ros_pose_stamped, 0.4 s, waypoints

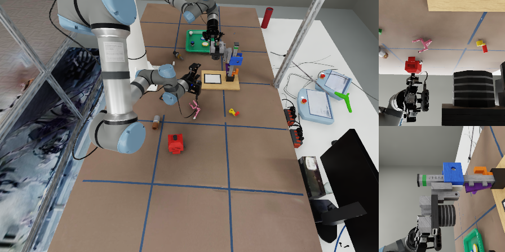R 416 -165 236, 47 88 -10, -3 -10 -100, 72. L 494 43 280, 3 -96 -26, 100 3 0, 26. Camera 410 -1103 1005, -3 57 -82, 100 6 1
right_pose: {position: {x: 0.4161, y: -0.1648, z: 0.2360}, orientation: {x: -0.721, y: 0.171, z: -0.169, w: 0.650}}
right_gripper: {position: 0.0719}
left_pose: {position: {x: 0.4945, y: 0.0435, z: 0.2804}, orientation: {x: 0.555, y: 0.570, z: -0.423, w: 0.435}}
left_gripper: {position: 0.0262}

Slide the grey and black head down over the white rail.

right_pose: {position: {x: 0.4161, y: -0.1649, z: 0.2360}, orientation: {x: -0.721, y: 0.171, z: -0.169, w: 0.650}}
right_gripper: {position: 0.0723}
left_pose: {position: {x: 0.4944, y: 0.0435, z: 0.2499}, orientation: {x: 0.555, y: 0.569, z: -0.422, w: 0.435}}
left_gripper: {position: 0.0000}
